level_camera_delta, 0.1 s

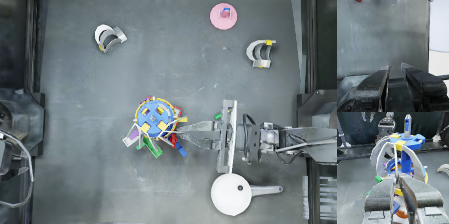R 29 509 -14, -99 10 8, 8 1 100, 2. L -292 477 -76, 39 90 -20, 2 -23 -97, 14. Camera 721, 0 100 6, 100 0 0

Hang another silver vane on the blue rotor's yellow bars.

R500503500501500499498 L500500500500500500501
